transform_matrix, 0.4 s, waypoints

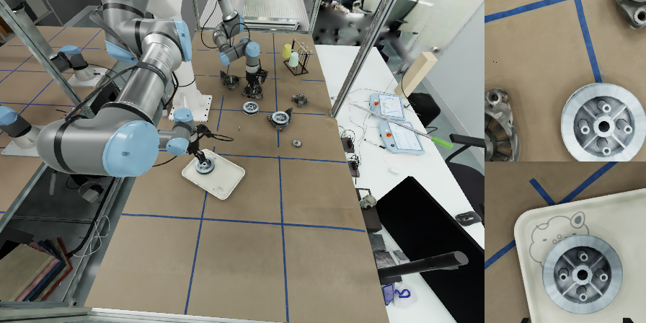R 136 -508 105, 0 0 -100, 76 -66 0, 88. L 409 58 100, -1 0 -100, -27 -96 0, 87. Camera 406 -1131 1004, -2 57 -82, 100 5 1
right matrix: 0.655 0.755 0.003 0.136 0.755 -0.655 -0.001 -0.508 0.001 0.003 -1.000 0.105; gripper: 0.088
left matrix: 0.963 -0.269 -0.006 0.409 -0.269 -0.963 0.001 0.058 -0.006 0.000 -1.000 0.100; gripper: 0.087

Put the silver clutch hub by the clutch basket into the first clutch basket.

right matrix: 0.655 0.755 0.003 0.136 0.755 -0.655 0.001 -0.508 0.003 0.002 -1.000 0.105
left matrix: 0.963 -0.269 -0.007 0.418 -0.269 -0.963 0.001 0.009 -0.007 0.001 -1.000 0.040
